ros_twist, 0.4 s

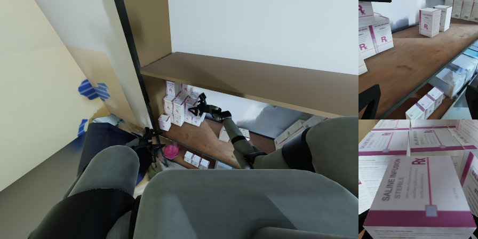R 650 -34 185, 51 82 -26, 85 -53 -1, 78. L 411 167 122, 30 -94 -15, -95 -30 0, 90. Base. Camera 65 62 657, 69 0 -72, 0 -100 0

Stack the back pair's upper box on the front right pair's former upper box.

right_twist: {linear: {x: 0.004, y: 0.000, z: 0.001}, angular: {x: 0.00, y: -0.01, z: -0.01}}
right_gripper: {position: 0.079}
left_twist: {linear: {x: 0.000, y: 0.000, z: 0.000}, angular: {x: 0.00, y: 0.00, z: 0.00}}
left_gripper: {position: 0.090}
cmd_vel: {linear: {x: 0.000, y: 0.000}, angular: {z: 0.000}}
